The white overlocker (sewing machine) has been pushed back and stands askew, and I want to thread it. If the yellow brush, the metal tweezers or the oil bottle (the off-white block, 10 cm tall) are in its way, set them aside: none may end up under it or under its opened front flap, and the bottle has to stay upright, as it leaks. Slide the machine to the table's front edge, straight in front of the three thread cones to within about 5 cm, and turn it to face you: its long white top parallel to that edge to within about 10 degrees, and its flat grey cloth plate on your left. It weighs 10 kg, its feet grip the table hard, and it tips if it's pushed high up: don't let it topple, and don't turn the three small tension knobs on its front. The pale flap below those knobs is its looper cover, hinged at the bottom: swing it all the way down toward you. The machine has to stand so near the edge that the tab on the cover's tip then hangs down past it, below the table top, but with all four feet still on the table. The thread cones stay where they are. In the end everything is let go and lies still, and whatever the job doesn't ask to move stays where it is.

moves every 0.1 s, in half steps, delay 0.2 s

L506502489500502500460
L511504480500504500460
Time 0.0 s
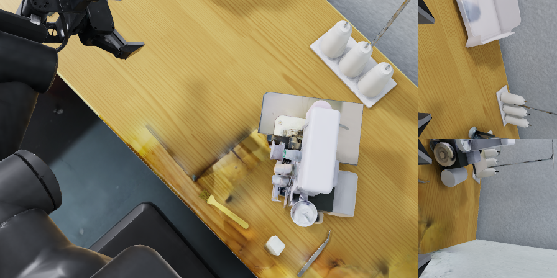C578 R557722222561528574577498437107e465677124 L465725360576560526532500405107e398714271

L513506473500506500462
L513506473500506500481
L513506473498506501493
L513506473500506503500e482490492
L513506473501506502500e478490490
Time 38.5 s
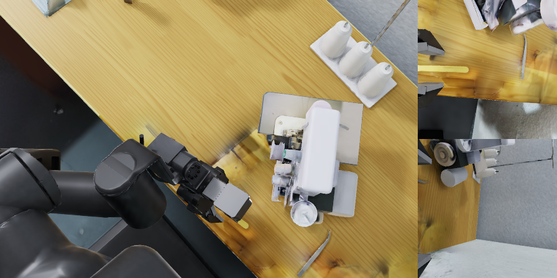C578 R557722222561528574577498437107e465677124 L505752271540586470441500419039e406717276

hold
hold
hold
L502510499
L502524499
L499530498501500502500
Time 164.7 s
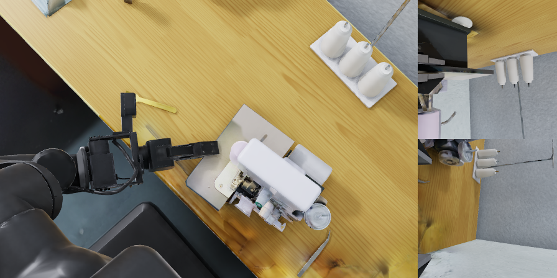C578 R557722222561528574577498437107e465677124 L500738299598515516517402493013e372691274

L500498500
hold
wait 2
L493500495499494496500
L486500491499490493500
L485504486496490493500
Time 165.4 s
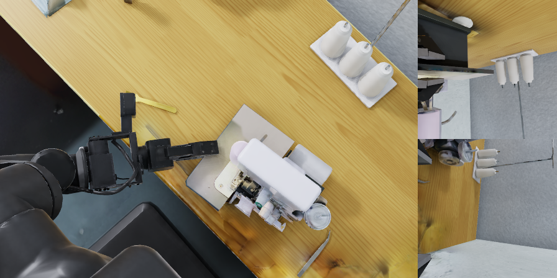C578 R557722222561528574577498437107e465677124 L500737299598515517516402493027e371691273

L485506489495490494500
L488506489496492495500
L488504489498494494500
L489504491499492496500
L489506491497492497500
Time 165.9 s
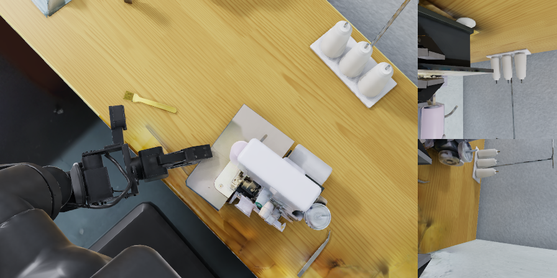C578 R557722222561528574577498437107e465677124 L497737297597509524510401496027e371691266

L492504491496494495500
L493504495
L493504495499496498500
L492502494499494496500
L492504491499494496500
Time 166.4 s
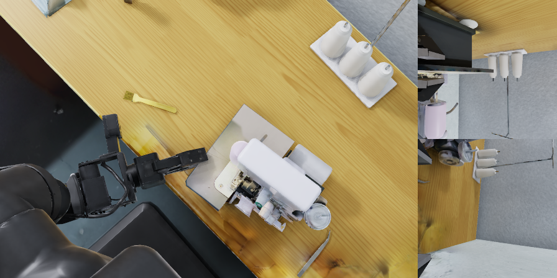C578 R557722222561528574577498437107e465677124 L495737295596505529506400498027e371691261

L491504492497494497500
L491504492497494497500
L491504492499494496500
L491504492499494496500
L493504492
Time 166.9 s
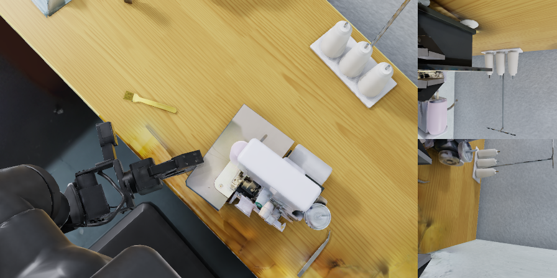C578 R557722222561528574577498437107e465677124 L493737294594502533503400499027e371691257

L495504494
L497502497
hold
hold
hold
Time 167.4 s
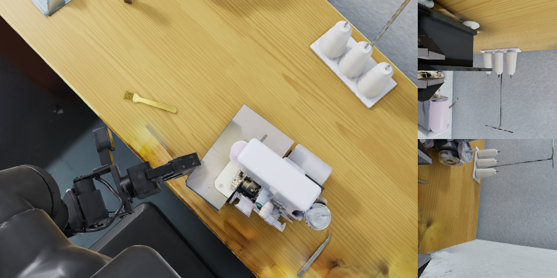C578 R557722222561528574577498437107e465677124 L492737293593500536501400499027e371691255

L503504497499498498500
L507504496
L510502496
L510500499
L509502498
L507502499500500500473
L503500500500500500473
